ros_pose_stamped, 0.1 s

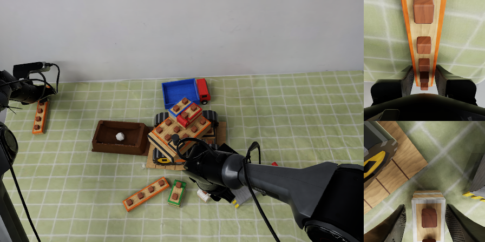R 249 -42 23, 14 -11 -98, -68 -73 -1, 45. L 561 515 20, 49 7 -87, -14 99 0, 31. Camera 13 -3 711, 54 5 -84, 1 -100 -5
right_pose: {position: {x: 0.2494, y: -0.0417, z: 0.0232}, orientation: {x: 0.927, y: -0.365, z: 0.085, w: 0.028}}
right_gripper: {position: 0.0450}
left_pose: {position: {x: 0.5610, y: 0.5148, z: 0.0201}, orientation: {x: -0.067, y: 0.964, z: 0.019, w: 0.257}}
left_gripper: {position: 0.0309}

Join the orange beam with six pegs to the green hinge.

right_pose: {position: {x: 0.2570, y: -0.0443, z: 0.0579}, orientation: {x: 0.936, y: -0.337, z: 0.100, w: 0.014}}
right_gripper: {position: 0.0454}
left_pose: {position: {x: 0.5582, y: 0.5109, z: 0.0365}, orientation: {x: -0.068, y: 0.965, z: 0.016, w: 0.254}}
left_gripper: {position: 0.0173}
